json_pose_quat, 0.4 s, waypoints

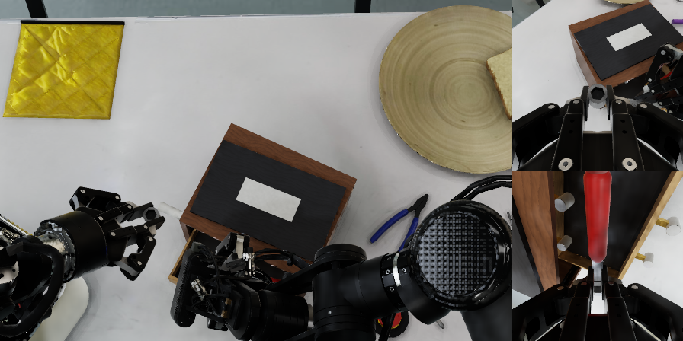R 331 57 110, 41 29 -86, -90 27 -34, 11. L 380 135 209, 43 -56 -70, -79 -61 0, 22. Camera 101 5 1175, 33 -1 -94, -3 -100 0
{"right": {"position": [0.331, 0.057, 0.110], "rotation": [0.261, -0.604, 0.752, -0.017], "gripper": 0.011}, "left": {"position": [0.380, 0.135, 0.209], "rotation": [0.171, 0.828, -0.408, 0.345], "gripper": 0.022}}

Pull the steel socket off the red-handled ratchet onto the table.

{"right": {"position": [0.327, 0.059, 0.104], "rotation": [0.262, -0.602, 0.754, -0.019], "gripper": 0.000}, "left": {"position": [0.414, 0.167, 0.192], "rotation": [0.123, 0.878, -0.287, 0.364], "gripper": 0.000}}
